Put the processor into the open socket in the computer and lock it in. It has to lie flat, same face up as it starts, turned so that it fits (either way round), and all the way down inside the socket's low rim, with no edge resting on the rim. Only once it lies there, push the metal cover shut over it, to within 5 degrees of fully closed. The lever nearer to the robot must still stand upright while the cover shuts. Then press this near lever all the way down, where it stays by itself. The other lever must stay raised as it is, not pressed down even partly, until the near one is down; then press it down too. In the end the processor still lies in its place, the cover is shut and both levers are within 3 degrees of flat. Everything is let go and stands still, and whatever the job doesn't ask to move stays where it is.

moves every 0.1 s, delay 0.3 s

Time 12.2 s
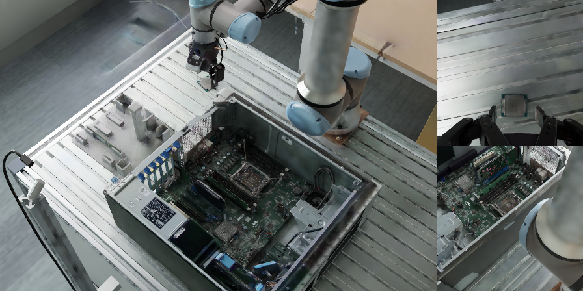C555 R488785513500600500561500420066

R500503501
R500502500
hold
hold
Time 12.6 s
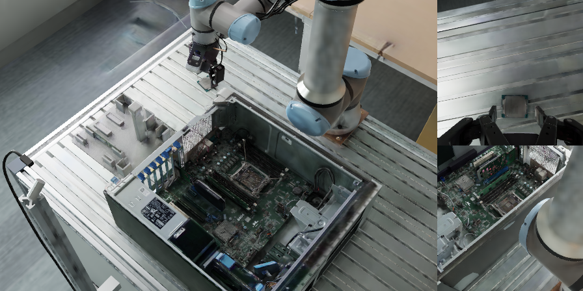C555 R488786513500600500561500420066

hold
hold
R500501500500501500477
R501502501500500500477
R501503501500500500478
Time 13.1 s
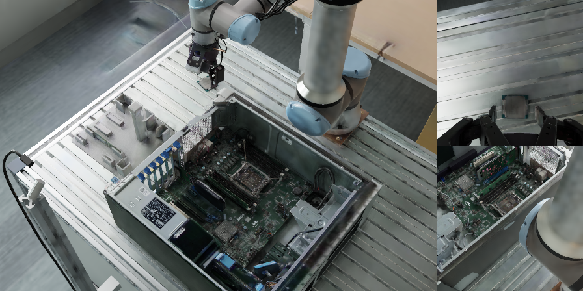C555 R488787513500600500561500420066

R501504501500499500495
R501504501
R501503501
R501503501
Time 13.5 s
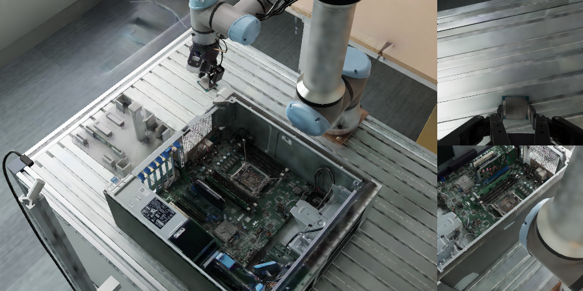C555 R488787514500600500561500420043

R501503500
R501503500
R501502500
R500502500
